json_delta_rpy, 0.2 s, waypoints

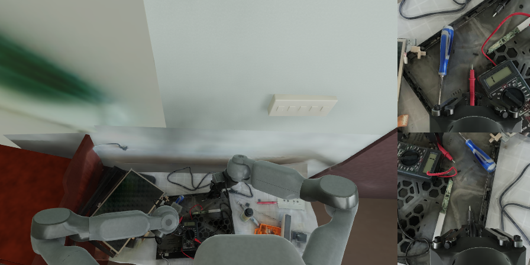R 423 -41 44, -12 32 -94, 94 34 0, 10. L 295 110 40, 15 -9 -98, -50 -87 0, 10. Camera 51 41 1301, 50 -2 -87, -1 -100 2

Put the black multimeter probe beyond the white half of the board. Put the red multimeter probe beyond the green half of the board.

{"right": {"grip": 0.00}, "left": {"position": {"x": -1.9, "y": 0.0, "z": 0.1}, "rotation": {"roll": 0.0, "pitch": 0.5, "yaw": 0.0}, "grip": 0.00}}
